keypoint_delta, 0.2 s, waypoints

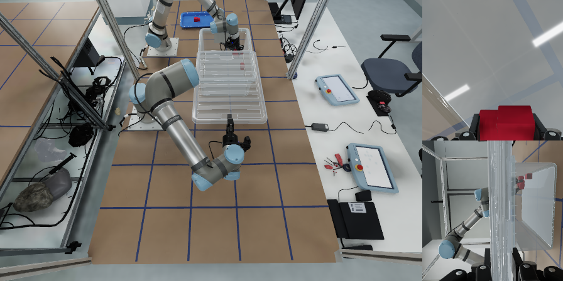R 85 776 563, 1 0 100, 0 100 0, 23. L 197 981 1369, 20 96 17, -83 8 55, 55. Camera 1007, -1 87 48, 100 1 0

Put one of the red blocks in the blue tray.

R500500500500523500500477500 L497483497534496479467503523
